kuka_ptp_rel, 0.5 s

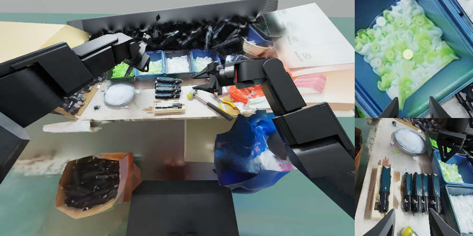R joints -34 21 24 -82 -4 69 9, 585 -43 156, 22 87 -43, 90 -2 43, 36. L joints 63 -24 -73 52 62 -4 -56, 746 182 87, 37 -15 -92, -52 -85 -7, 31. Torso joints 116. Base. Camera 219 24 528, 50 0 -87, 0 -100 0

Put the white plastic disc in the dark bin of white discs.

R: GRIP(36.4)
L: PTP_REL {A1 0.74, A2 -4.12, A3 -2.25, A4 1.61, A5 -1.68, A6 -20.34, A7 -3.68}
L: GRIP(36.5)
